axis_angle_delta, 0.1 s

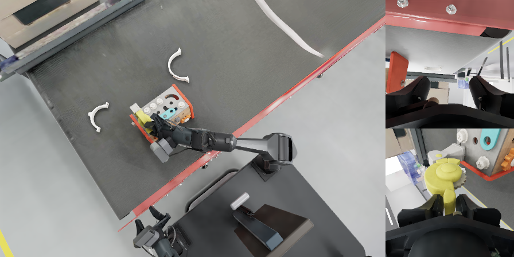R 396 49 283, 73 44 -52, -60 3 -80, 17. L 170 287 111, 87 3 -49, -7 100 -7, 54. Camera 165 47 1021, 18 -15 -97, -64 -77 1

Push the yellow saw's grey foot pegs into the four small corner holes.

right position: -0.2 -0.1 -0.3; rotation: 0.08 0.88 -0.46 0.4; gripper: 0.0
left position: 1.4 0.9 0.9; rotation: 0.88 -0.47 0.08 5.2; gripper: 5.5
